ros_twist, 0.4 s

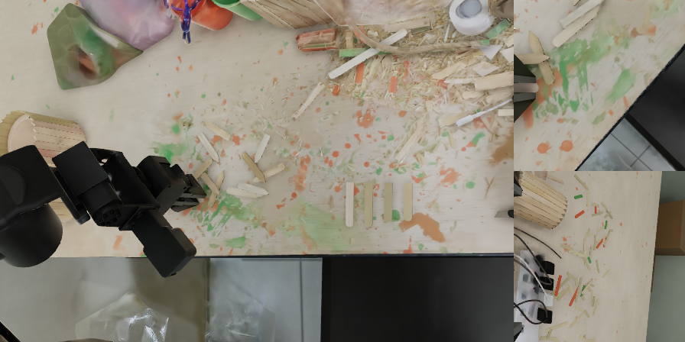R 364 -331 242, 80 20 -56, 26 -97 3, 107. L 179 280 14, 1 0 -100, -70 72 0, 9. Camera 152 -202 718, 8 47 -88, 3 -88 -47

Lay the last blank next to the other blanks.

right_twist: {linear: {x: 0.000, y: 0.000, z: 0.000}, angular: {x: 0.00, y: 0.00, z: 0.00}}
right_gripper: {position: 0.107}
left_twist: {linear: {x: -0.003, y: 0.000, z: 0.067}, angular: {x: 0.00, y: 0.00, z: 0.00}}
left_gripper: {position: 0.005}
